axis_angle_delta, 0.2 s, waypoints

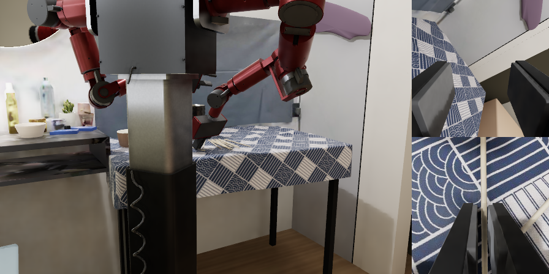R 362 71 19, 19 54 -82, 94 -34 0, 7. L 566 107 286, 81 -57 -14, -23 -53 82, 40. Camera -817 -560 295, 88 44 -18, 45 -89 0

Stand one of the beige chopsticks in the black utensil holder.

right position: 0.0 0.0 0.0; rotation: -0.56 -0.37 -0.74 0.1; gripper: 0.0
left position: 0.0 0.0 0.0; gripper: 4.0
